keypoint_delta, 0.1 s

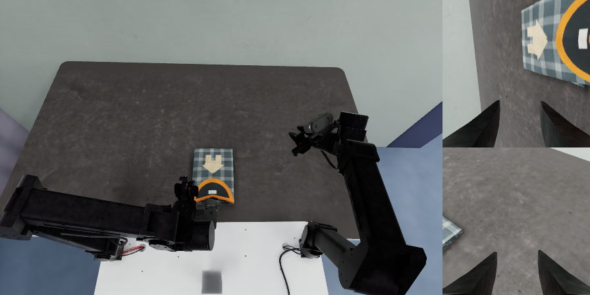R 245 642 418, -46 59 66, 82 1 57, 36. L -75 658 236, 14 56 82, -6 83 -56, 35. Camera 832, 1 87 49, 100 -1 0

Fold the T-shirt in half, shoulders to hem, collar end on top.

done
